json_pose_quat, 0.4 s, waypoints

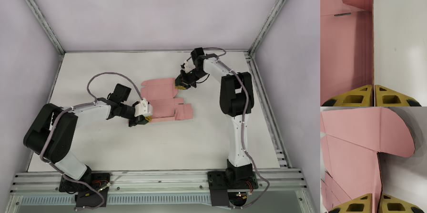R 457 -99 45, 1 64 -77, 0 -77 -64, 4. L 261 41 68, -1 -78 -63, -100 0 1, 1. Camera -112 -5 852, 49 -1 -87, -2 -100 0
{"right": {"position": [0.457, -0.099, 0.045], "rotation": [0.342, -0.940, 0.001, -0.002], "gripper": 0.004}, "left": {"position": [0.261, 0.041, 0.068], "rotation": [0.310, 0.640, -0.635, 0.301], "gripper": 0.001}}

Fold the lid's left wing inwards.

{"right": {"position": [0.450, -0.099, 0.040], "rotation": [0.322, -0.947, 0.009, 0.013], "gripper": 0.000}, "left": {"rotation": [0.309, 0.640, -0.636, 0.300], "gripper": 0.000}}
